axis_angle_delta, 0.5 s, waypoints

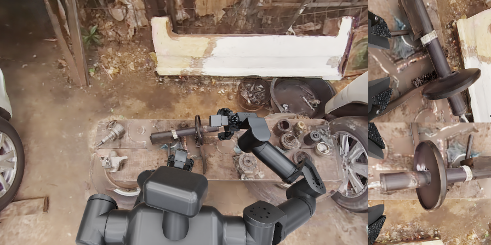R 498 -168 179, 27 33 -91, 95 9 31, 72. L 341 -1 125, 68 -10 -73, -17 -98 -2, 47. Camera -33 -8 1317, 43 0 -90, 5 -100 2

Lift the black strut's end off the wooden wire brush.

right position: 0.8 0.9 -3.8; rotation: -0.55 0.09 0.83 7.2; gripper: 7.2
left position: 1.7 -10.5 -5.8; rotation: 0.19 0.95 0.24 3.9; gripper: 4.6
